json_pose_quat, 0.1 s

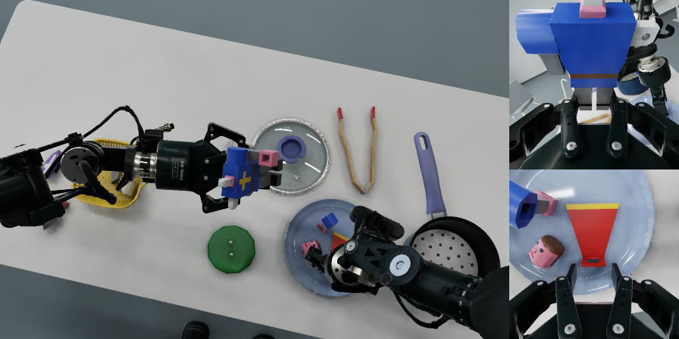R 298 -169 33, -2 0 -100, -29 -96 1, 50. L 409 -3 273, 16 -98 -15, -89 -8 -45, 43. Camera 205 -28 992, 27 5 -96, 19 -98 0
{"right": {"position": [0.298, -0.169, 0.033], "rotation": [0.001, 0.989, -0.146, -0.011], "gripper": 0.050}, "left": {"position": [0.409, -0.003, 0.273], "rotation": [0.293, 0.446, -0.611, 0.584], "gripper": 0.043}}

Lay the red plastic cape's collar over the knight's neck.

{"right": {"position": [0.301, -0.170, 0.027], "rotation": [0.004, 0.990, -0.142, -0.006], "gripper": 0.049}, "left": {"gripper": 0.000}}
